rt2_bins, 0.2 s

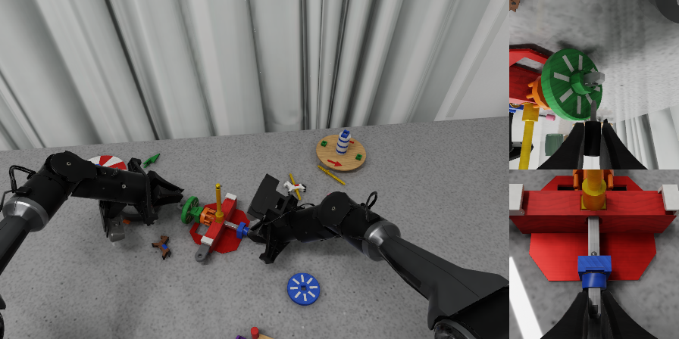R 383 -71 27, 32 60 -74, 88 -47 0, 8. L 457 85 79, 26 -71 -65, 95 30 6, 10. Camera 2 -30 654, 66 -7 -75, -10 -99 0

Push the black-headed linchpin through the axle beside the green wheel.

0 128 128 128 128 128 128 246 128 128 127 128 128 128 255
